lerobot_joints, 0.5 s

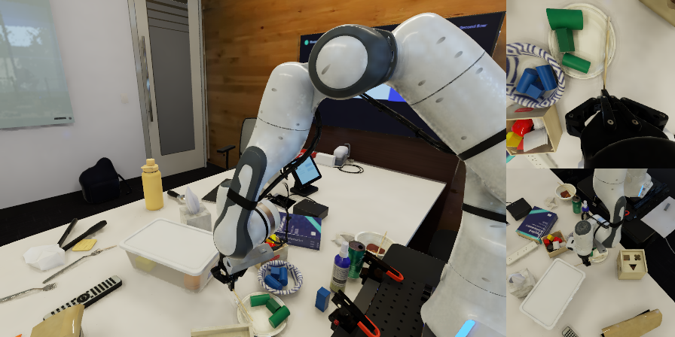R joints 20 48 -3 -121 16 170 18, 517 132 47, 1 2 -100, 31 95 2, 3. Camera 92 549 642, 61 -72 -34, -76 -65 3
{"j1.pos": 19.8, "j2.pos": 47.5, "j3.pos": -3.3, "j4.pos": -121.0, "j5.pos": 15.6, "j6.pos": 169.5, "j7.pos": 17.7, "grip.pos": 3}

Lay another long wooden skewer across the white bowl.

{"j1.pos": 20.5, "j2.pos": 45.3, "j3.pos": -4.3, "j4.pos": -122.9, "j5.pos": 14.7, "j6.pos": 168.3, "j7.pos": 18.6, "grip.pos": 0}
